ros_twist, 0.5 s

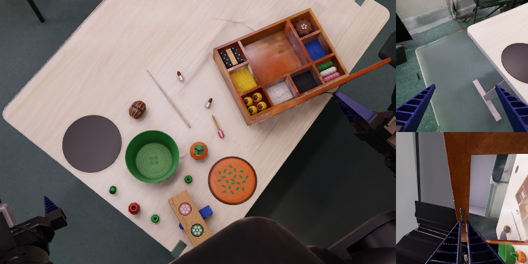R 260 -415 220, 93 25 26, 28 -4 -96, 11. L 431 231 86, 79 -10 -60, -15 -99 -3, 103. Camera 136 -16 1105, 23 -14 -96, -54 -84 0

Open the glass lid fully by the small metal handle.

right_twist: {linear: {x: -0.120, y: 0.015, z: -0.045}, angular: {x: 0.00, y: 0.08, z: 0.05}}
right_gripper: {position: 0.034}
left_twist: {linear: {x: 0.000, y: 0.000, z: 0.000}, angular: {x: 0.00, y: 0.00, z: 0.00}}
left_gripper: {position: 0.103}
